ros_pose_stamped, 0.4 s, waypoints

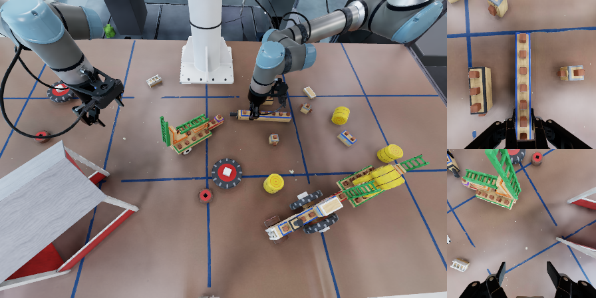R 423 -314 175, 0 1 -100, 86 -51 0, 87. L 325 191 24, 0 0 -100, 100 -9 0, 32. Camera 803 5 700, -42 7 -90, 6 100 5
right_pose: {position: {x: 0.4230, y: -0.3144, z: 0.1750}, orientation: {x: -0.868, y: -0.497, z: -0.004, w: 0.002}}
right_gripper: {position: 0.0870}
left_pose: {position: {x: 0.3254, y: 0.1914, z: 0.0245}, orientation: {x: 0.737, y: 0.676, z: 0.000, w: 0.001}}
left_gripper: {position: 0.0324}

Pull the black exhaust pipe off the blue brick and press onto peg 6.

right_pose: {position: {x: 0.4152, y: -0.2054, z: 0.2695}, orientation: {x: -0.788, y: -0.603, z: -0.112, w: 0.042}}
right_gripper: {position: 0.0516}
left_pose: {position: {x: 0.3559, y: 0.1688, z: 0.1510}, orientation: {x: 0.717, y: 0.682, z: -0.036, w: 0.140}}
left_gripper: {position: 0.0224}
